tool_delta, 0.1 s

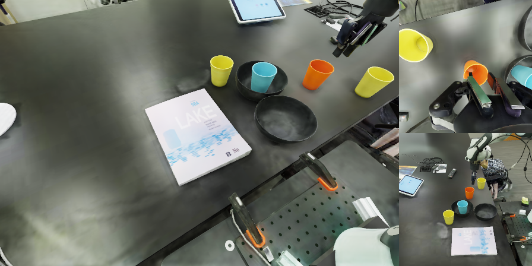R 444 317 544, -12 99 0, -95 -12 -30, 38. Camera 469, 3 81 59, 100 -3 0

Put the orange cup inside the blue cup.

R474466530499504500499
